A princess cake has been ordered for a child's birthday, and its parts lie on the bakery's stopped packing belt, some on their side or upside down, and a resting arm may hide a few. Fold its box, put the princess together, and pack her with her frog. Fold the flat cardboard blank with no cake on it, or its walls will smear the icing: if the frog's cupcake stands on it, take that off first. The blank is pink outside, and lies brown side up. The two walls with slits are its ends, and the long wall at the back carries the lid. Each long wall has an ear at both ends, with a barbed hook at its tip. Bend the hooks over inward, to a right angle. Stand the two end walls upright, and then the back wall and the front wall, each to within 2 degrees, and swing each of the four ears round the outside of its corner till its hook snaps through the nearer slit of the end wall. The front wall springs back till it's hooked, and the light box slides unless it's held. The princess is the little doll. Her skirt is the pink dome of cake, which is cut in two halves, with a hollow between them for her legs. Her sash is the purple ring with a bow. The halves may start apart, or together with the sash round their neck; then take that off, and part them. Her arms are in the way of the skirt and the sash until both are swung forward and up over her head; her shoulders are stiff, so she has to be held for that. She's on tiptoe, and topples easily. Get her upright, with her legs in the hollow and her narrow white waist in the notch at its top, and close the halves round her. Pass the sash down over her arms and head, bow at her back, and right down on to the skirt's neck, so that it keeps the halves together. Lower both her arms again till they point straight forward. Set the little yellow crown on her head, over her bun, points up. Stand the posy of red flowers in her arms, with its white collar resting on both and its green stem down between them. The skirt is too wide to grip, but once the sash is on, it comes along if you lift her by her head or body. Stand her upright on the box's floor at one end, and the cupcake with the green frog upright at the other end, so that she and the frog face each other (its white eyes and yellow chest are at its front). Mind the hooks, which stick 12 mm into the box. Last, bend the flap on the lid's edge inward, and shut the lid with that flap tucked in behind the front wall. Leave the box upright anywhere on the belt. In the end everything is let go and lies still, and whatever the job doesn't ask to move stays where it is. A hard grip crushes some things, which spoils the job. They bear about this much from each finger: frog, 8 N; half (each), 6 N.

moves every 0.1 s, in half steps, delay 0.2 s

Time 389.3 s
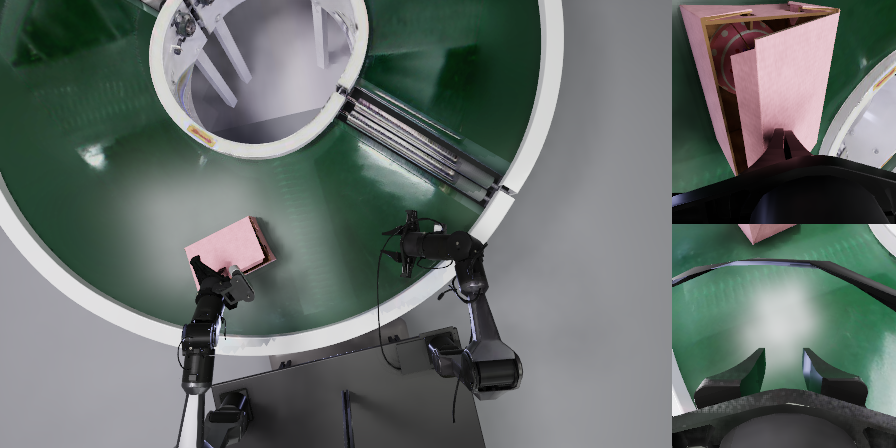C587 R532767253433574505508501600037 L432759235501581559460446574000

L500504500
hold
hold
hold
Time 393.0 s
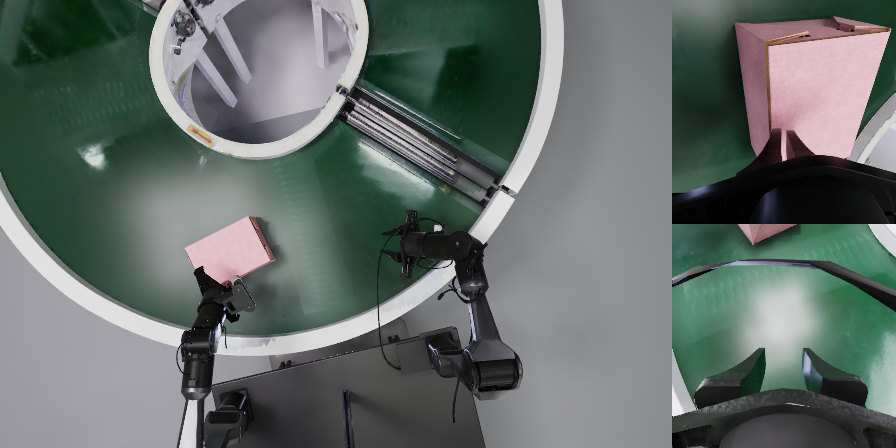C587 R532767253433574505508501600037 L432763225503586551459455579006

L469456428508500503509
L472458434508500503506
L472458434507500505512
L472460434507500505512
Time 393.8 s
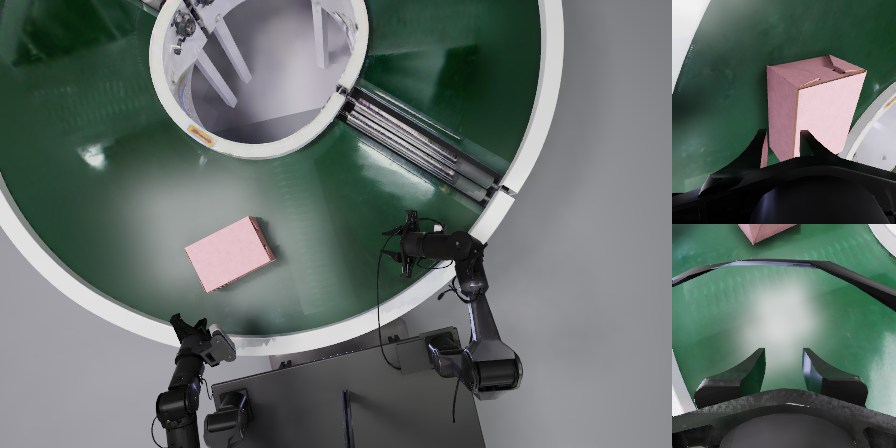C587 R532767253433574505508501600037 L424752202501583556459449576025

L488480471504500502506
L489482475
L491484481
L493486485
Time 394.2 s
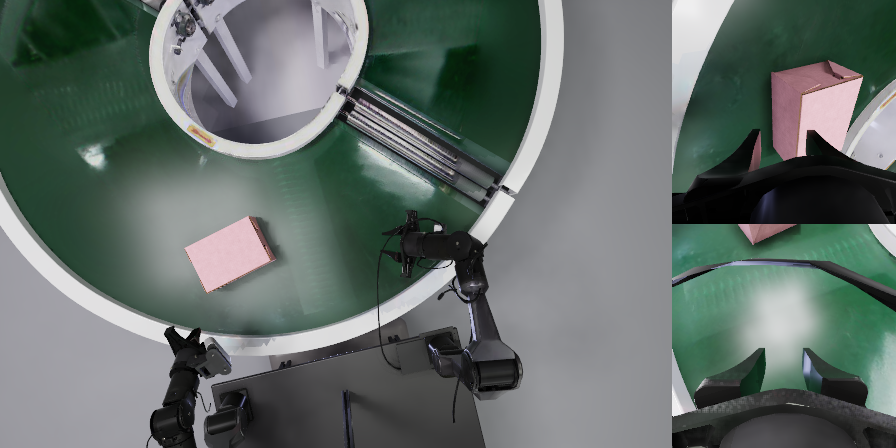C587 R532767253433574505508501600037 L422750196500582558460447575036

L494486487
L495486488
L494486490
L496488493
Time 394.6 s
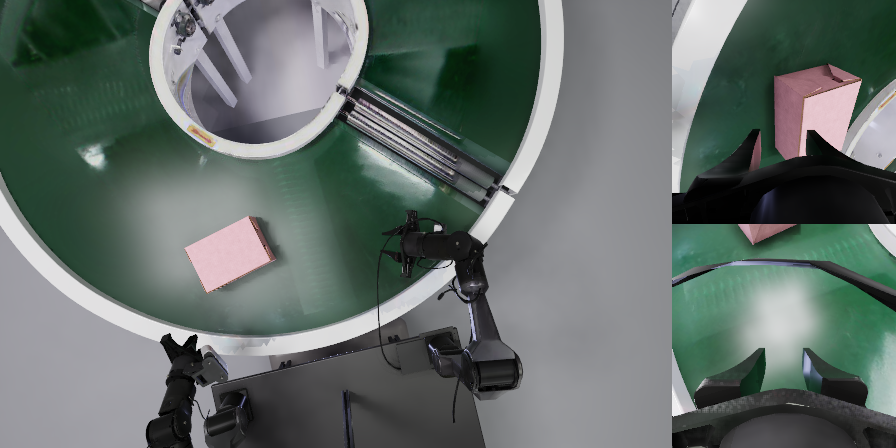C587 R532767253433574505508501600037 L420749193500581558460447575036

L497490497503500500515
L500490503503500500515
L498492504502500499508
L500494506
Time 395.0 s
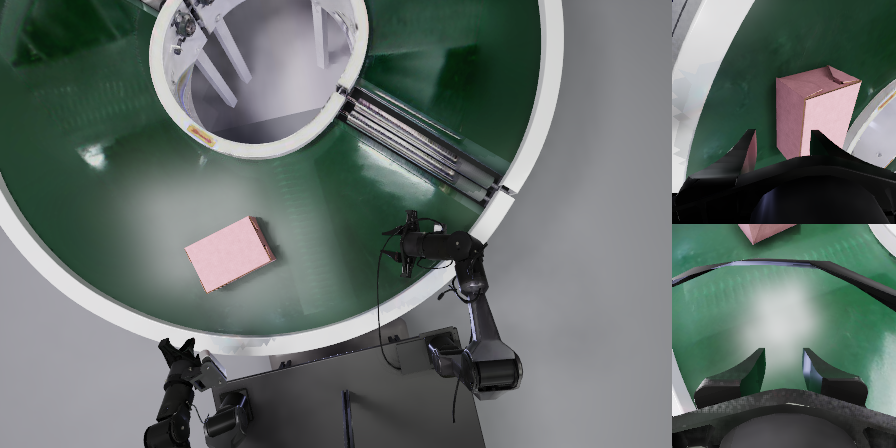C587 R532767253433574505508501600037 L420748191500581558460446575046

L500494506
L500494506
L500494506
L498496504
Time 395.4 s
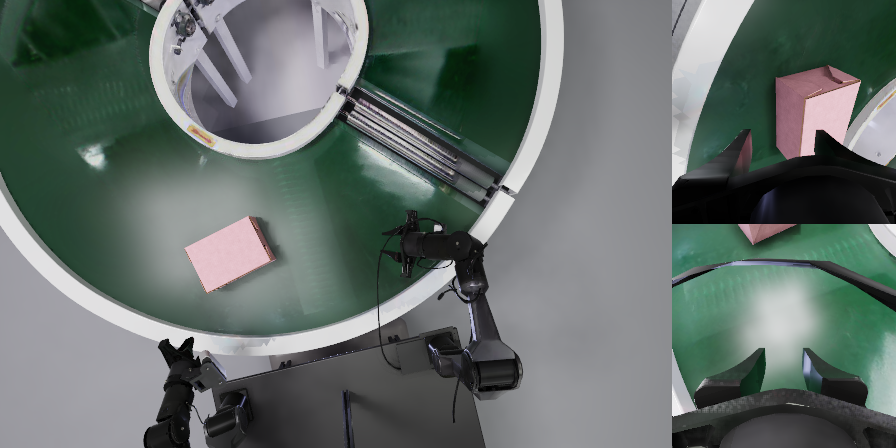C587 R532767253433574505508501600037 L420748191500581559460446574050

hold
hold
hold
hold
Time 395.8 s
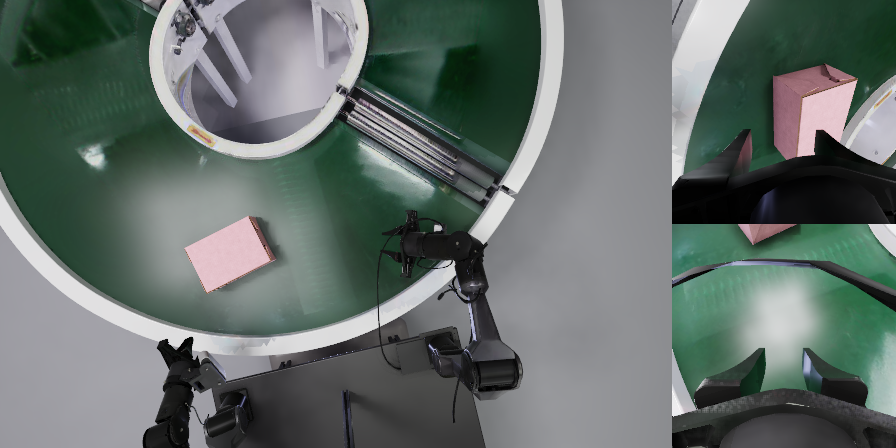C587 R532767253433574505508501600037 L420747192500580559460445574050

hold
hold
hold
hold
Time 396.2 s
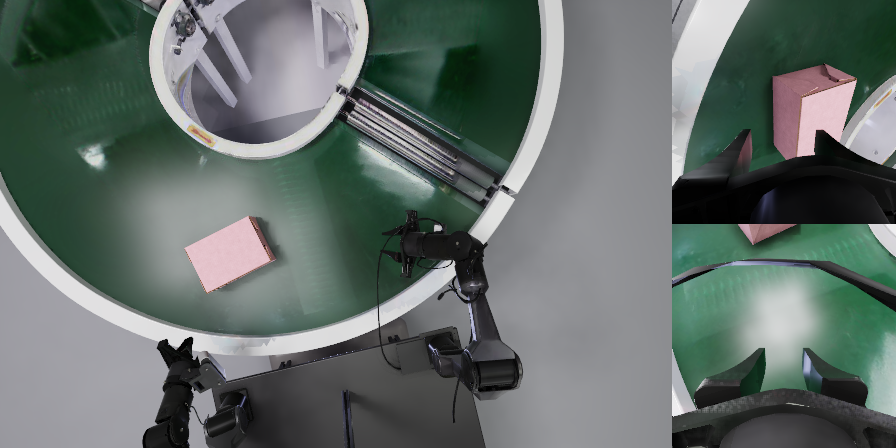C587 R532767253433574505508501600037 L420747192500580559460445574050

hold
hold
hold
hold
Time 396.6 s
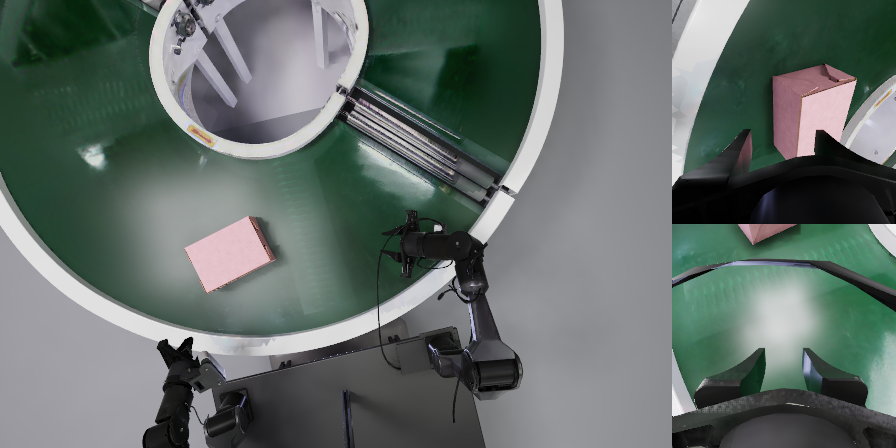C587 R532767253433574505508501600037 L420747192500580559460445574050

hold
hold
hold
hold
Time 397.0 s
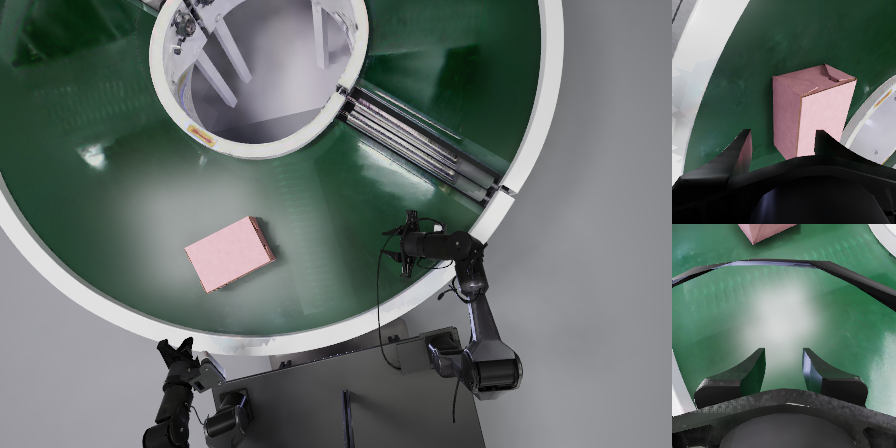C587 R532767253433574505508501600037 L420747192500580559460445574050

done
